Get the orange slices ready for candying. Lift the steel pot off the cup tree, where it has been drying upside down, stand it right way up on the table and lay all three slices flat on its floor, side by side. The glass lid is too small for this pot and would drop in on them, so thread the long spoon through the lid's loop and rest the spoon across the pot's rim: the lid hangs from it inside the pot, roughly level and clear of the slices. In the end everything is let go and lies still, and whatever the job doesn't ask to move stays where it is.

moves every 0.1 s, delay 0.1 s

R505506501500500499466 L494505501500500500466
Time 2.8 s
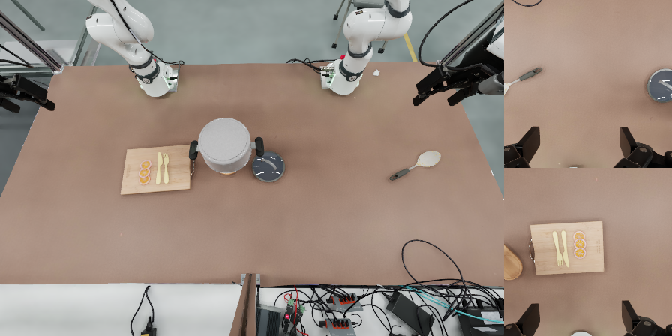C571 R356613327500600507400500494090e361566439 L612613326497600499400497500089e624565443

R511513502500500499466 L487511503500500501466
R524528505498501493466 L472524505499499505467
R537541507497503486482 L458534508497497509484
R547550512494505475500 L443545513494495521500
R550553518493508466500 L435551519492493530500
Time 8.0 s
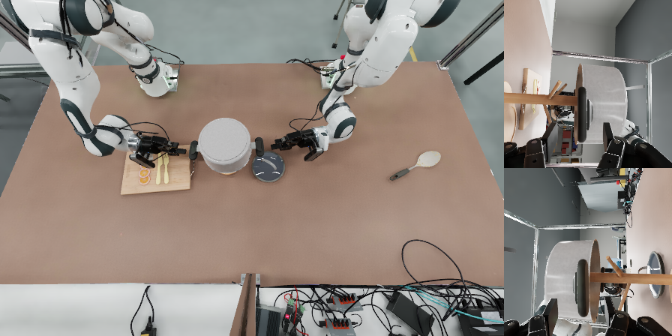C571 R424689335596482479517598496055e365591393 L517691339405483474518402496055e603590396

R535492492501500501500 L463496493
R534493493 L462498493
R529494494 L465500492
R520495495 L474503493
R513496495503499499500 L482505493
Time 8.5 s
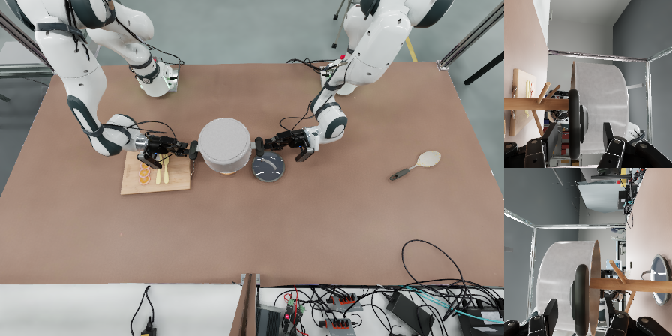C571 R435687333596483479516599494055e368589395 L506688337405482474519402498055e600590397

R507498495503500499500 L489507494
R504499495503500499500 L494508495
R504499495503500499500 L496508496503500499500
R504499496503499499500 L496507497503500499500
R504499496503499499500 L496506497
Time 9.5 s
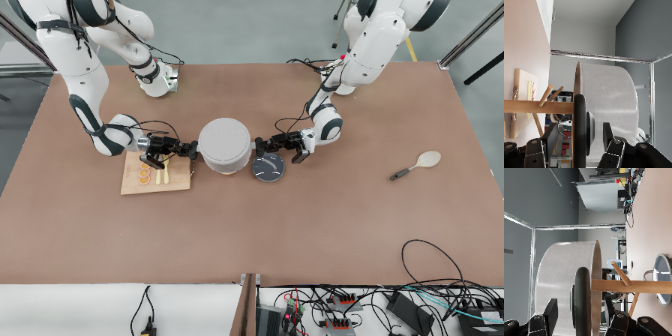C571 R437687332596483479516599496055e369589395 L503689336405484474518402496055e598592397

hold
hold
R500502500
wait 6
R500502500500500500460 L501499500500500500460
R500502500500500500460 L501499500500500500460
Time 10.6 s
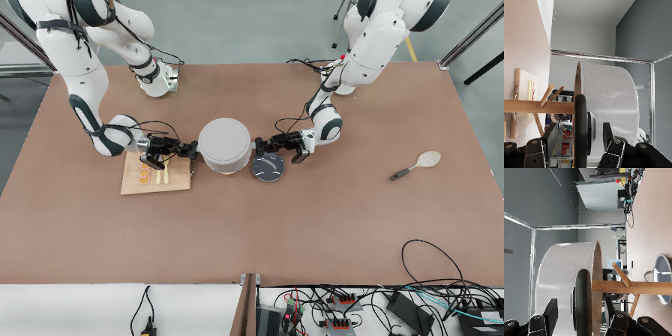C571 R437686331596483479516599496055e369589395 L503689336405484474518402496054e598592396

R500502500500500499460 L501499500500500500460
R500502500500500499462 L501499500500500500462
R500504501500500500477 L500502502500500499477
R500504502500500500478 L500502502500500499477
R500504502500500500478 L500502502500500499477
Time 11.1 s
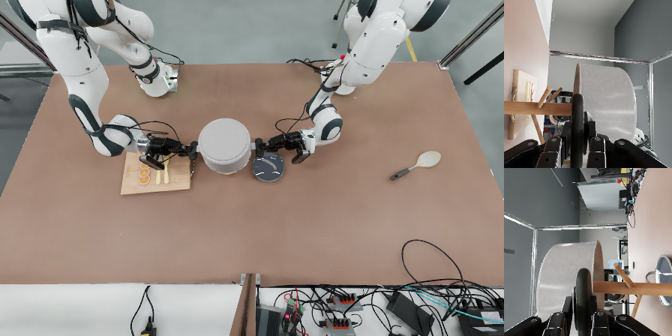C571 R437686331596482479517598496023e369589395 L503689335405483474519402497023e598592396

R500504502500500500478 L500502502
R500504502 L500502502
R500504502 L500502502
R500504502 L500502502
R500504502 L500502502
R500504501 L500502502
R500504501 L500502502
R500504501 L500502502
R500504501 L500502502
R500499501 L499497502
R500494501 L499492502
R500485501 L499483502
R500476501 L499474502
R500458501 L499457503
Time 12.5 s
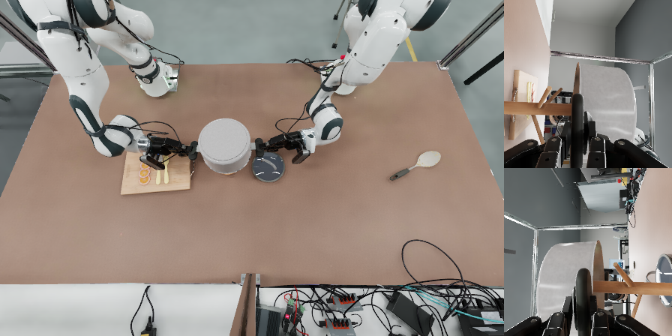C571 R437686331596482479518598496023e369589395 L503688335405484473517402496023e599591398

R500440501 L499440503
R500415502 L499418504499501503490
R500397503 L499403505498501504490
R500386510502500501490 L499393512502501505490
R500383517506500501490 L499391519506501505490
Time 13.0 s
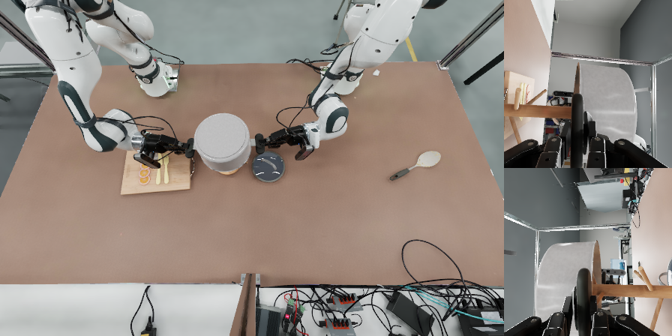C571 R437673329596483479517598498023e368581405 L503673333405488473514401495023e604581408

R501389528516500502490 L500396530515500506490
R501397538523500502490 L500404540523500507490
R502411548531500503490 L501418550531500507490
R502422555536499503490 L500428556536501508490
R501434560539499503490 L499441561539501509490
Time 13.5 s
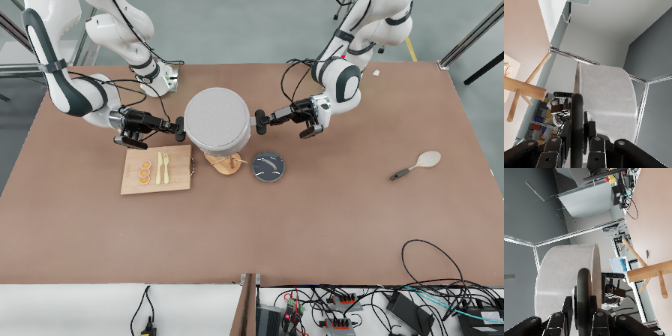C571 R438644333597493475514595527023e363567437 L503645340406494467517407467023e614568433

R501443562539499503490 L499449563540501509490
R500453563540499503490 L498459564540500509490
R500459563540499502490 L498464564540500510490
R500466563540499502490 L498470564540500510490
R501470562540500502490 L498474563540500511490
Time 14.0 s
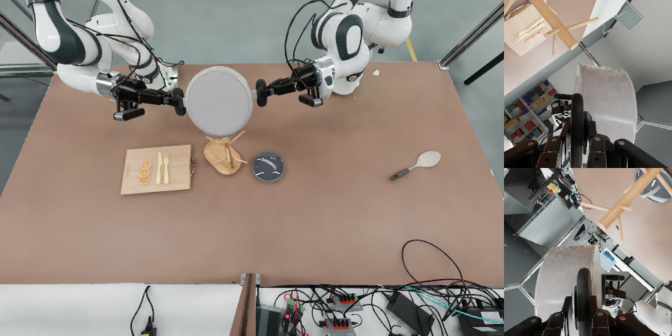C571 R439635352597514478507566575023e358567469 L504636360407509465523441423023e626565458

R501477560540501502490 L498479562540500511490
R500481559540501502490 L498483560540500511490
R500490557540501502490 L497489558540500512490
R500496556541501502490 L497493555541500512490
R499505551541500502490 L497501550541500512490
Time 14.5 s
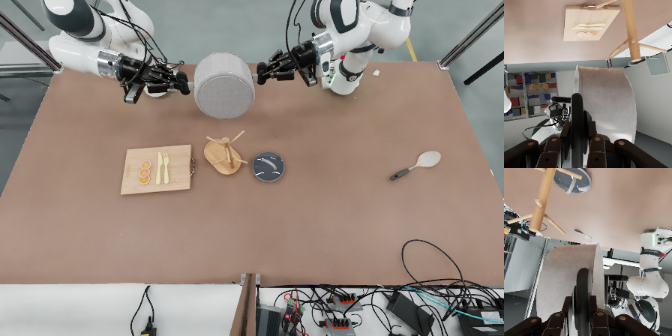C571 R440637370595529491505516599023e355572485 L505638381407522470530493405023e637568468

R499512547541500503490 L497507545541500512490
R499520539541500503490 L497514536541500513490
R499526532542500503490 L497519529542499513490
R499533523542500504490 L497525520543499513490
R499540514543499504490 L496532512543498512490
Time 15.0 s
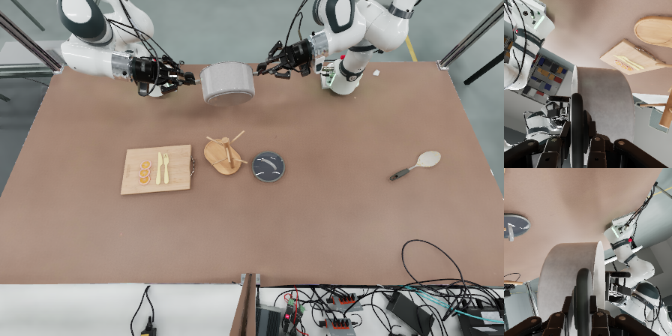C571 R440649386593535508507461592022e355572485 L506650398406528481530546417023e642568464

R498546506544498505490 L495537504544498511490
R497549500544498505490 L494541499544499511490
R496549495544497505490 L493543495544499511490
R496549491544497504490 L492544493544499511490
R495554490544497504490 L491549494543500510490
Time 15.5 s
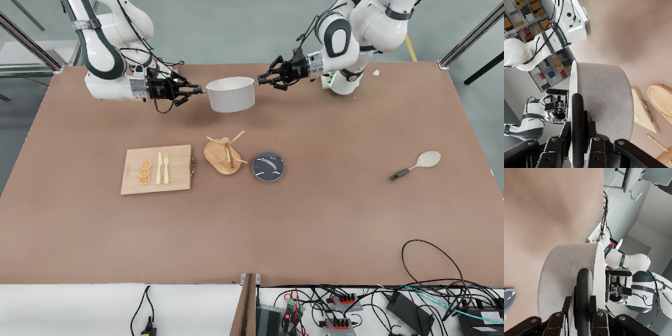C571 R441669391591531526512418556022e361566458 L507669402404526493527586457023e633566453

R495558491543497504490 L491553495542500510490
R494564491536497503490 L491560495535501510490
R494569490530498503490 L490565494529501509490
R492564489519498501490 L489562492518502508490
R492557489511499500490 L488556491510502507490
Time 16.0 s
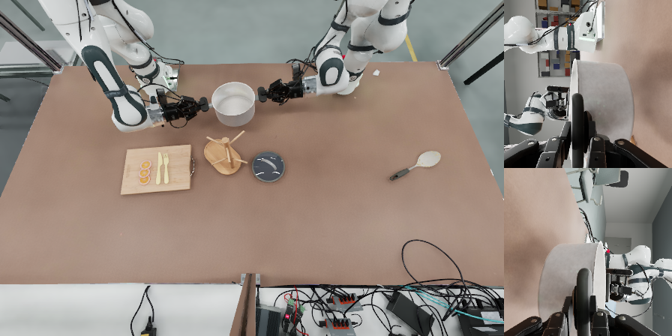C571 R442696392589520540516402513022e370574417 L508693402402522500522598502023e608569435

R492540490505499499490 L489541490504502506490
R493526490 L489528491501502506490
R494511490 L491513492499502506490
R495501491 L492503493498502506490
R495495491497500498490 L492498494497502507490
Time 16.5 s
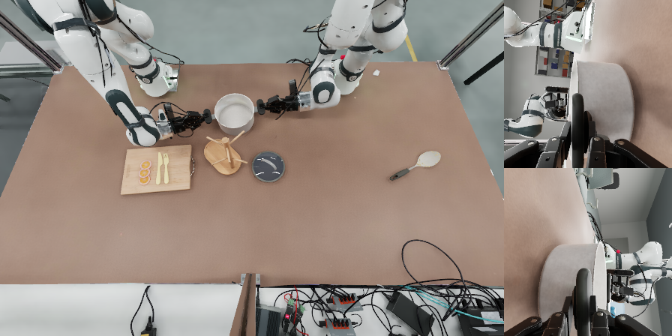C571 R441715391589517543517402504022e374588397 L507712402402521503521597511022e587580422

R495499492497500499490 L492499494498502506490
R496502493 L492502495498502505490
R496506493 L492504495498502505490
R496506494 L492504495499502505490
R495506493 L492503495499502504490
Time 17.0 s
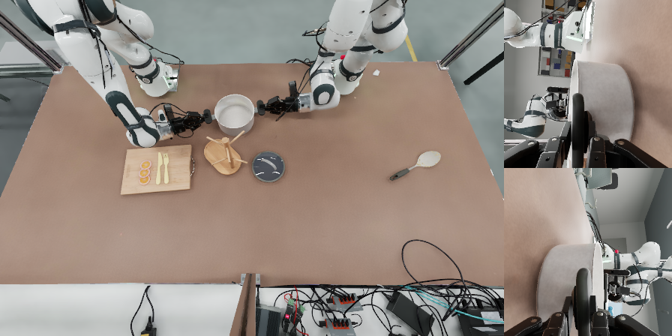C571 R441715391589516543516401505022e374589396 L507713401402520502520598509022e586582420

R495506493 L492502495499502504490
R495506493 L492502495499502504490
R495506493 L492502495499502503490
R495506493 L492502495499502503490
R495506494 L492502495499502503490
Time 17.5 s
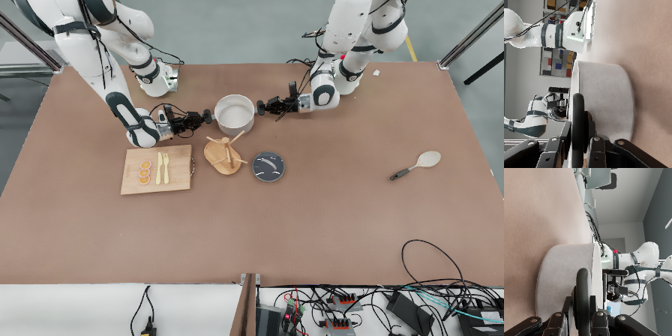C571 R441715391589516542515401505022e374589395 L507713401402519502519598509022e585583419

R496506494 L492502495499502503490
R497506495 L493502496499502502490
R497506496 L494502498
R498506497 L494502499
R498506497498499502490 L494502499
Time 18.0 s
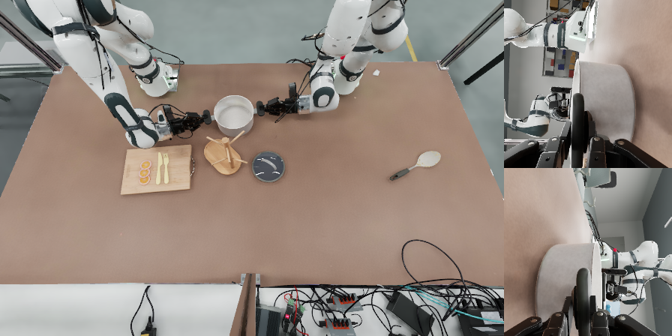C571 R440715390590515542515401505022e373589395 L506713400401517503517598509022e584584418

R498506497498499502490 L494502499
R498506497498499502490 L494502499
R498506497498499502490 L494501499
R498506497498499502490 L494501499
R498506497498499502490 L494502499
R498506497498499502490 L494501499
R498506497498499502490 L494501499
R498506497498499502490 L494502499
R499503499499499501540 L497501500499501500540
R501501500500500500540 L500500500500500500540
R501501500500500500540 L500500500500500500540
R501498500500500499536 L501500500500500500533
R494494496499500499524 L508498500500500500520
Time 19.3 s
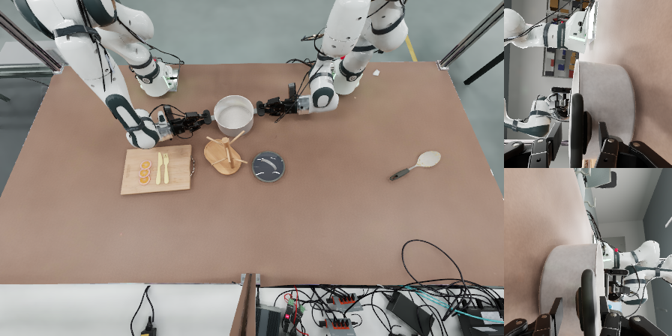C571 R440716390589516542515401504050e373590394 L506714400401517503517598509052e584584418

R487490491499500499512 L514496500500500500507
R476475486 L527487500
R466461482 L539478502
R469432485494499499500 L538449503499500500500
R477406489488498499500 L530419504497500501500
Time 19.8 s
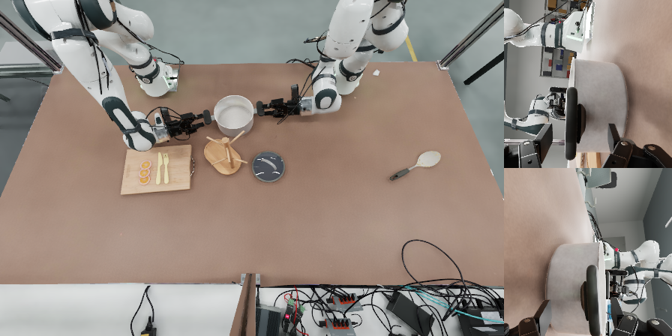C571 R435716387590515542515401505068e371589396 L510715399402518503519598510066e587583418

R480399491475495501500 L525400502493500500500
R479400495464492503500 L524391501490501499500
R469421493454488505500 L537404488483503497500
R459443488446485505500 L549422475478504496500
R451468483443480504500 L562451457468507493500
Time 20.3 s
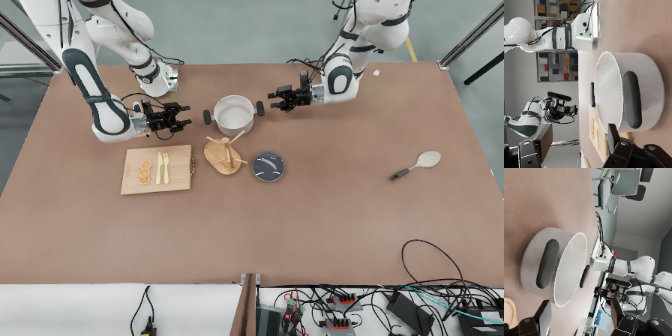C571 R428690378585531542513409541068e365573418 L517689393403524504523597495066e613568434

R448486479443476504500 L567474446460510491500
R447499476445472504500 L565491442453515488500
R448504474447468505500 L559500439450519486500
R449505471450464506500 L553503438449523485500
R449503469452462507500 L550505438449525484500
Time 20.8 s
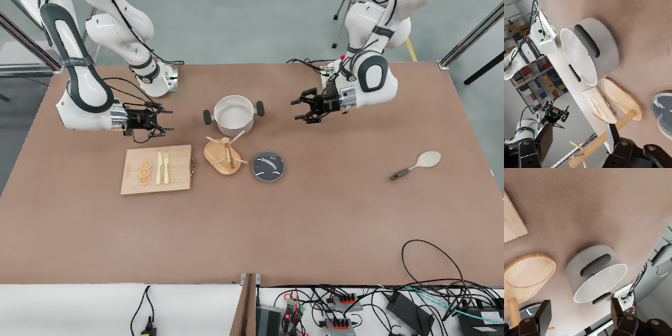C571 R409690367569564534493459591068e362567434 L541681370408540502531575441066e629565443

R450500468454459508500 L551509438450528484500
R450499468456456510500 L554513439452531483500
R450499468460454511500 L558514442454534483500
R452500469462452513500 L562514444455536482500
R454503469466450514500 L566513449457538483500
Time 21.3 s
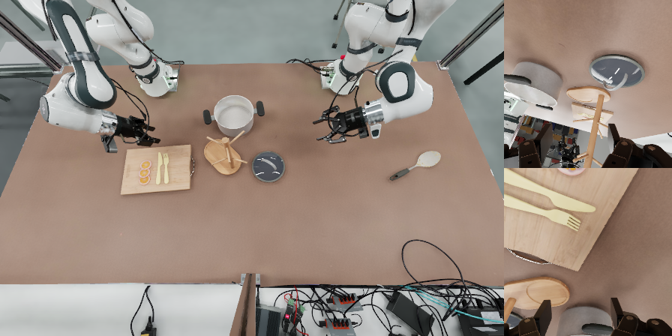C571 R390697353544587523444507583068e362566435 L562683346420560501511515402065e627566437

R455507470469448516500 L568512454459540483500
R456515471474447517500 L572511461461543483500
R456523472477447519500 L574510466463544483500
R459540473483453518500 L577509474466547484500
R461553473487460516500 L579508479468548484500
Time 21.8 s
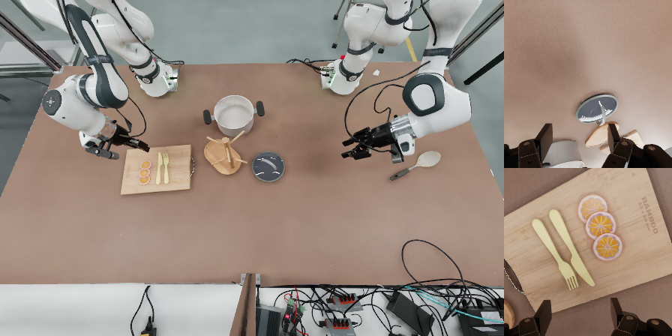C571 R373704340513599507404511525068e363567432 L590688329438578499458466416065e625568428

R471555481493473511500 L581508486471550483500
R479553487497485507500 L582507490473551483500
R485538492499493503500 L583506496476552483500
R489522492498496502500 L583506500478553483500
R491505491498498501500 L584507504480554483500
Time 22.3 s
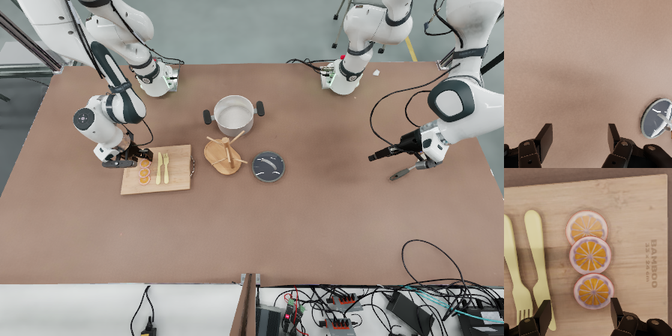C571 R366726336501600502400501496068e365573416 L622692323458591500412459475065e627570423

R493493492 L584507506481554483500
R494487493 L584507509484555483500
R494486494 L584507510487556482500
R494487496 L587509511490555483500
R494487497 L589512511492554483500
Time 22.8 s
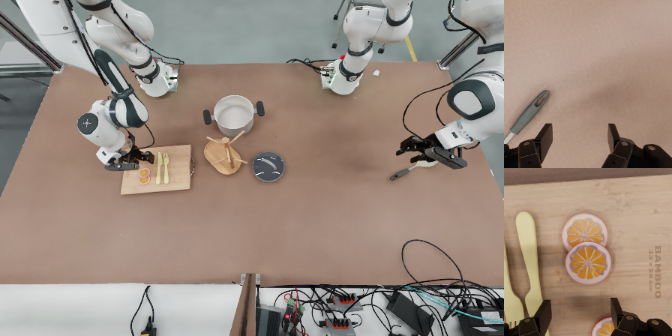C571 R365729335500600502400500495068e366576412 L655695324480598500414483548065e630571422

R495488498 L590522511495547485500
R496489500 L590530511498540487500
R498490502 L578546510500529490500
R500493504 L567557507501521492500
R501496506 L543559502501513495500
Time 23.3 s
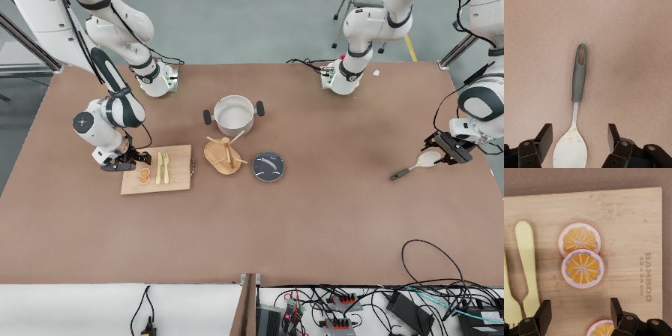C571 R364726333500600500400500495068e365575413 L688705329497600499449499586065e634574414

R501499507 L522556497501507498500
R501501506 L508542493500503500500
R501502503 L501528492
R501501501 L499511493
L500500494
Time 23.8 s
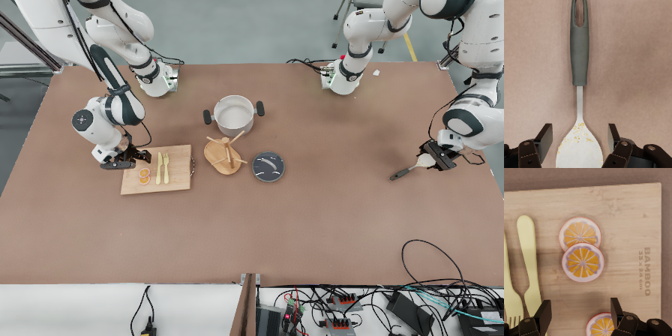C571 R364725335500600500400500495068e365574415 L697725330502600502457499590065e637583401

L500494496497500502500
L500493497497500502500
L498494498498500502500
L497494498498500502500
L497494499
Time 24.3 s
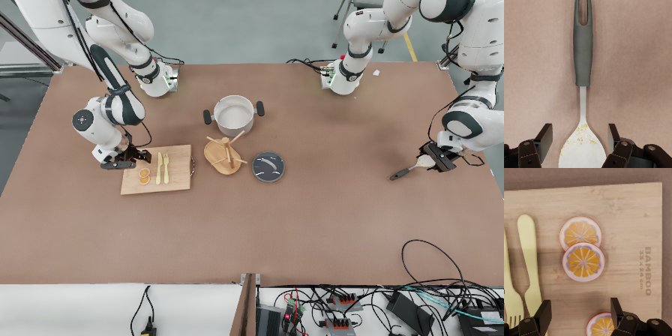C571 R364725335500600500400500495068e365574415 L697725329501600501457499590065e637584399

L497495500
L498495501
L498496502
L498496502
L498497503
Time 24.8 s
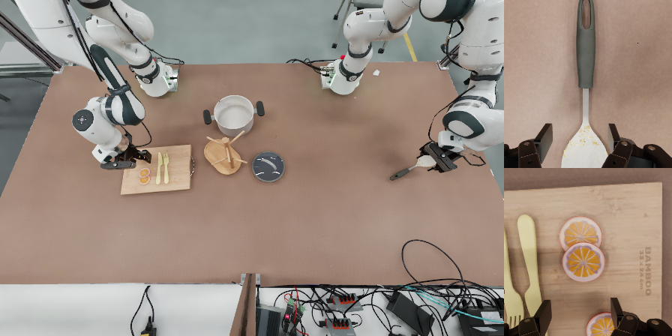C571 R364725335500600500400500495068e365574415 L697725328501600500457500590065e637584400

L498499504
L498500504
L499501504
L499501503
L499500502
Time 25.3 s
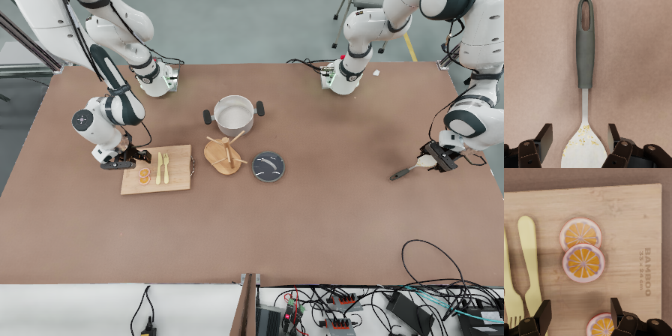C571 R364725334500600500400500495068e365574415 L697724328500600500457500590065e637584400

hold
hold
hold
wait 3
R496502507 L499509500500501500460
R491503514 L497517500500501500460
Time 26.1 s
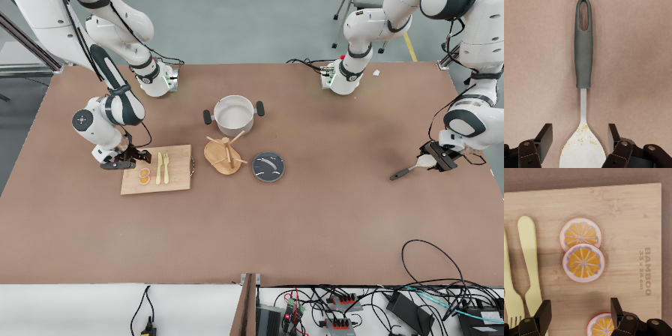C571 R364725334500600500400500495068e365574415 L696724329500600500457500590065e637584400

R485505525 L497528499500501500461
R479506534 L498538496500500499478
R476508537 L502538495499500498494
R475509537497498500500 L505534495
R481512528497497500500 L507527495
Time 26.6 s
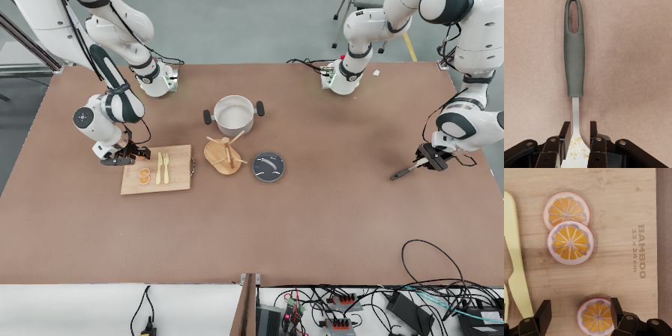C571 R360729342500600503400500497068e364574415 L694730330499600500458499591025e637585398

R487515519497497500500 L507520494
R492512510497497500500 L507516493
R495511504498498499500 L506515492
R496511501498498499500 L506514492
R496512500 L506514492
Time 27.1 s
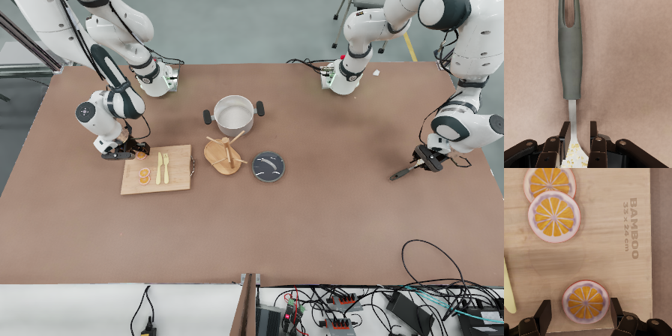C571 R356732348499600502400499497068e363573416 L694734331499600501458499591025e638587396

R496513500 L506513492
R497514500 L506513492
R497512500 L506512492
R497511499 L506512492
R497509499 L506511493
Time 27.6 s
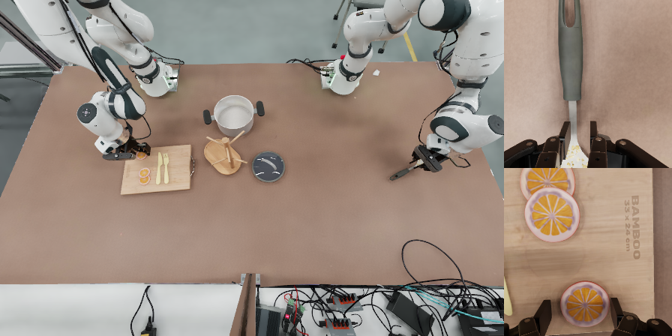C571 R356734348499600502400499496068e362574414 L694735330500600500458500591025e638588396

R497508499 L505508494
R497507498 L504504495
R497507498 L502502497
R497507500
R497505501 L499502501
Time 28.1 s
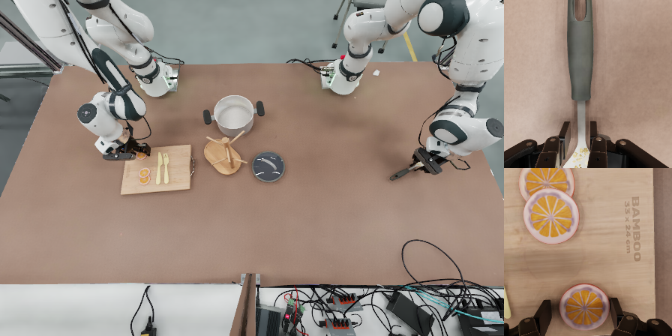C571 R356734348500600501400500496069e362574414 L696737328501600499457501590025e639590394

R500500500500500500500 L500500500
hold
hold
hold
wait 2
R500499500500500500460 L499500501500500500474
